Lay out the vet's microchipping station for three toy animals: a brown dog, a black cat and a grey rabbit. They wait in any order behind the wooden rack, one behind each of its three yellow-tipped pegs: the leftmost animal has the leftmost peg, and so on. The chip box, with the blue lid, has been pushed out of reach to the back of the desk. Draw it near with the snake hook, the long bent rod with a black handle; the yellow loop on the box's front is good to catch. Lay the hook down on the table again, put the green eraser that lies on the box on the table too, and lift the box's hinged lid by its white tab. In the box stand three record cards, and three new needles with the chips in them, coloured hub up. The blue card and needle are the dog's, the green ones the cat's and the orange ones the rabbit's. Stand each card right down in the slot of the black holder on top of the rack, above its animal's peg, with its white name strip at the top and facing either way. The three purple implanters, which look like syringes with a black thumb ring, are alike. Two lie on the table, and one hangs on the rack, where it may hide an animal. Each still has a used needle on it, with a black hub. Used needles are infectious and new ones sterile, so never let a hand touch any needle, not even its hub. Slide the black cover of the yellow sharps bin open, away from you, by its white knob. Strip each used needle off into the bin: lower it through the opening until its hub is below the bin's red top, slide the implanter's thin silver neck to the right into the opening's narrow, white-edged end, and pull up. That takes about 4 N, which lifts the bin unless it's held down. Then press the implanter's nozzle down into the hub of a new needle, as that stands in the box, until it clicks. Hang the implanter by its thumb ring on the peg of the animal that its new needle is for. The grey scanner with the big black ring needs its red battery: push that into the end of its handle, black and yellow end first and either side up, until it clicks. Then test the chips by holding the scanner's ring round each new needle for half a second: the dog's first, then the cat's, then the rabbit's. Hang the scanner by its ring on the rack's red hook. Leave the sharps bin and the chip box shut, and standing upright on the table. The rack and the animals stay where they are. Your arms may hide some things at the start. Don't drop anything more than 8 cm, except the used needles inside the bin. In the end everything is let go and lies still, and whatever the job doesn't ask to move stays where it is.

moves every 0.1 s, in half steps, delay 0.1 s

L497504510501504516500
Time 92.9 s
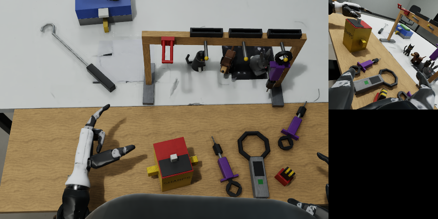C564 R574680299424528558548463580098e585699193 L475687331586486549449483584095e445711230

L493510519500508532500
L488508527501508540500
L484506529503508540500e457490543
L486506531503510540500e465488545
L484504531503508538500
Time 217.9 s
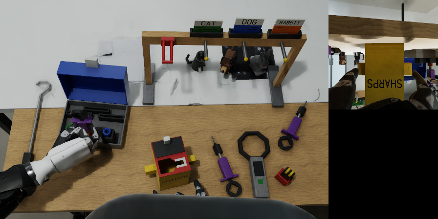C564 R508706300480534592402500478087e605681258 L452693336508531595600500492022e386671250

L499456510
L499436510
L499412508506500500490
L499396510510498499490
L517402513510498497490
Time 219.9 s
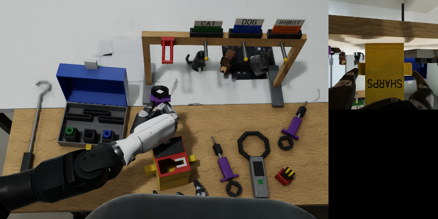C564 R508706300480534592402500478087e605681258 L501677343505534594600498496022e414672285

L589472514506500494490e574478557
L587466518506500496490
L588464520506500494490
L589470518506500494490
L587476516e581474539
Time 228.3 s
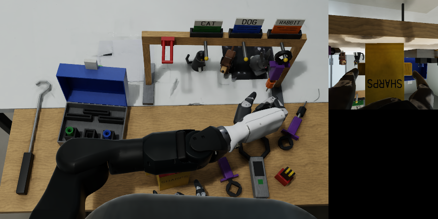C564 R508706300480534592402500478088e606680258 L553675344527532591596495473039e456664302

R542490493477498492500 L425500465500520494500
R550484497477498490500 L428502467500518496500
R551478511481498491492 L426500469500518496500
R549484513477498492492 L425498465500520494500
R547484515479498491500 L428500467500518496500
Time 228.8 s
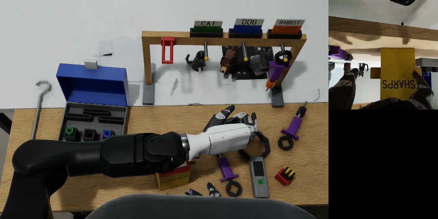C564 R518706298481555581403501477085e613670261 L540673333547530583588490454039e436664300

R546486521479496491487 L428502469498518496500
R548490525475496492487 L427500465498520496500
R546490531479498491495 L430498467500518496500
R543492537479500491489e514424535 L428500467500518496500e427504463
R541496537475498492488e507420542 L427498465500520494500e429510457
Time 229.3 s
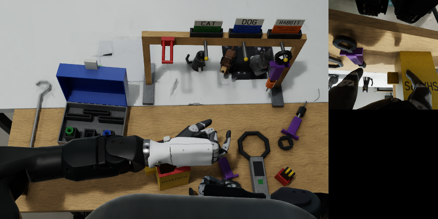C564 R528705302482573566404501473065e619656266 L526672323564528572577486437039e420662295

R539496541479498491495 L432500469500516494500
R536500550477498490490 L455506485498506498500
R529506548473496492489 L478504498
R523504547479498493495e477444548 L494498500e495516488
R513506537486500495500e473450546 Le499520488
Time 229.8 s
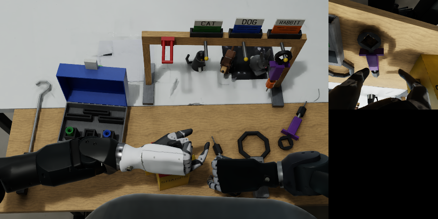C564 R536706311487588546404500472048e617644274 L517672319569528567572484432039e411663290

R508510530489498493500
R504510526492498495500 L500506496
R503510518492498497500
R503510514492498499500e476474528
R503508512492500499500e474468530
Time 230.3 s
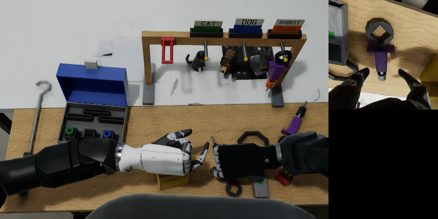C564 R538709315489592538404501471048e613639280 L517673319569528567572484432039e411665289

R503506516494498496500
R501504518496498498500 Le501514492
R499506510496500498500 Le501514492
R498504504e483480515
Re487480513
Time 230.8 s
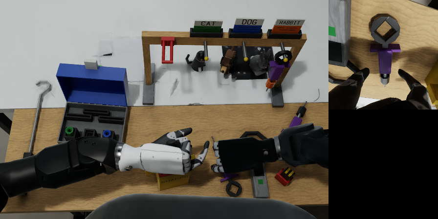C564 R539711317491594534404501471048e609635284 L517672319569527567572483432039e411666288

R498496504
R498496502
R496496502
hold
hold
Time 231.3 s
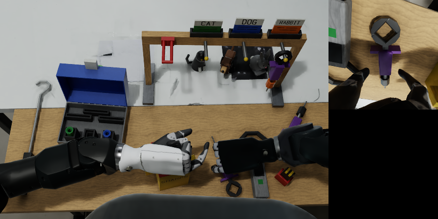C564 R539711318491594534405502470048e607633286 L517673319569527567572484432039e411667288

R498508502
R496514504
R496520504
R498520502e475490520
R500516500e475480522
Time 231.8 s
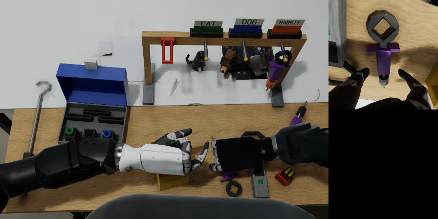C564 R538714319490593534404500471048e606634287 L517672319569527567572484432039e411667288

R502512502
R499510508
R498512506
R500510502500498500460e485494511
R500506498498498500460e487492509
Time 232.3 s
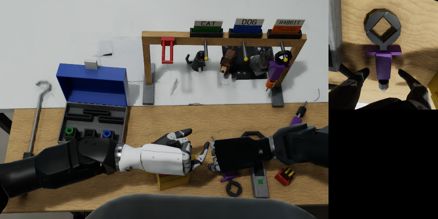C564 R537716320490593534405500470022e602633290 L517672319569527567572484432039e411667288

R502504500500498498484
R502502500500500498484
R504502498500500498484
R502502498
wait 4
R502484500 L502500470
R504466500 L504502440
R500460500 L504502436500502502500
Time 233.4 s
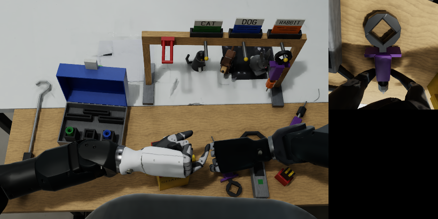C564 R537714319491594534405502469022e601630290 L518672314569526567572484432039e411667287

R493446511494516504490e502452500 L500508464
R483434515488532507490e502446500 L497502490
R481428521488534507490 L498504500
R485432521488534507490
R491440521484534507490 L498504502
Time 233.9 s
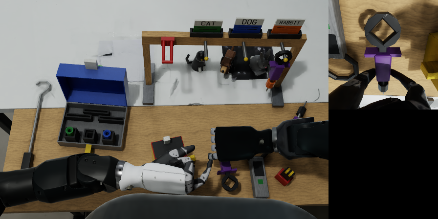C564 R535702321495597525400496493022e602621290 L518672309570527566571485431039e410669286

R491444521485534509490
R496450522483534509490
R497456518480532507490e502470496
R499462518480532507490e500472496
R501464518480530507490
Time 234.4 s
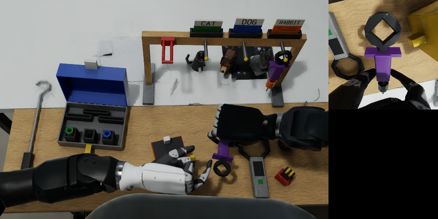C564 R534692325493599508403491524022e604615288 L518672310570527566571485431039e410669285

R503470516478530508490
R503474512476528508490
R501476510475526510490
R499476508473526510490
R498482506473526510490
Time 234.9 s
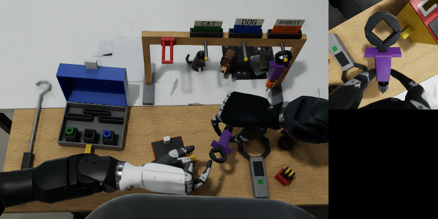C564 R535687327487598486413495549022e605612287 L518672310570527566571485431039e410669285

R496484502473524512490
R494488498471522514490e512520495
R490490497469520514490e514528495
R489492493467518516490
R489492491467518518490
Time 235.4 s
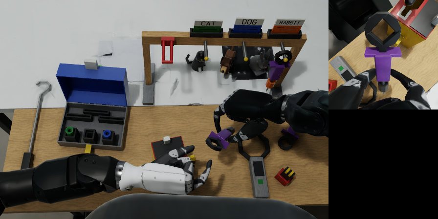C564 R534685325473589464424503565022e606615287 L518672310570527566571485431039e410669285

R485492491467516518490
R483494487467514518490
R483494485469512520490e516548493
R481494481467510522490e517558491
R481494481466510524490
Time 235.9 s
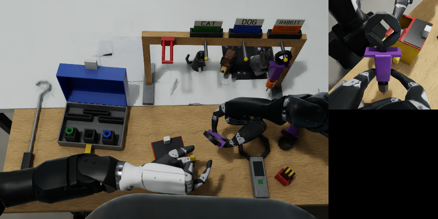C564 R530683321455570444430512571022e608622286 L518672310570527566571485431039e410669285

R483496481468508524490
R485496489481504515490e507544491
R487496489485502515490e507550489
R487494491483502517490
R489498487481502517490
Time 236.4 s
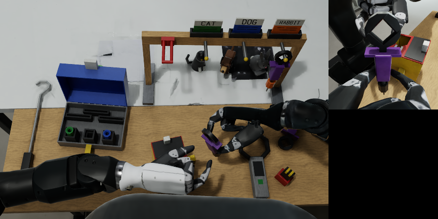C564 R527682317445550434431517570022e609632284 L518672310570527566571485431039e410669285

R491498493489502513490
R492496495489500513490e503542490
R489492493487500515490e503550488
R489496491485502517490
R491498489485502515490
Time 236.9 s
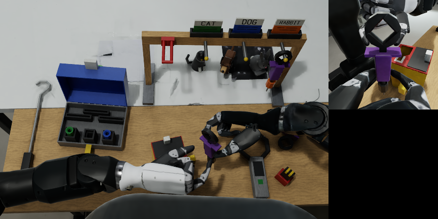C564 R525681315440536428429517568022e610640283 L518672310570527566571485431039e410669285

R494498496491500509490
R496496500e499524492
R498494504e501520492
R498498504
hold
